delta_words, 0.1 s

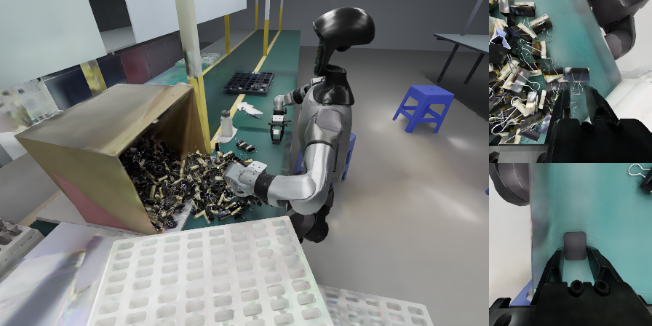R 154 573 934, -5 90 -43, -98 3 17, 33. L 25 524 492, 29 89 34, 78 -2 -62, 21. Camera 586, 0 61 79, 100 0 0

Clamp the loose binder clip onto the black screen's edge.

R left 3 up 16 near 3 cw 2 tipleft 1 close 33 L right 8 up 31 away 28 tipaway 4 ccw 2 tipright 3 close 21
